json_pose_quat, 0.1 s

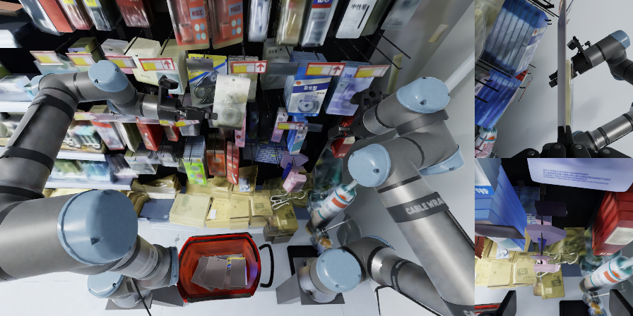R 371 -418 1164, 47 0 -88, -1 -100 -1, 88. L 403 31 1242, -10 -99 -12, -86 3 51, 3. Camera -115 -31 1662, 63 -2 -78, -2 -100 1
{"right": {"position": [0.371, -0.418, 1.164], "rotation": [0.002, -0.970, 0.005, -0.242], "gripper": 0.088}, "left": {"position": [0.403, 0.031, 1.242], "rotation": [0.595, 0.631, -0.400, 0.296], "gripper": 0.003}}

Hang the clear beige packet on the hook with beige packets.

{"left": {"position": [0.407, 0.006, 1.246], "rotation": [0.592, 0.632, -0.400, 0.301], "gripper": 0.000}}
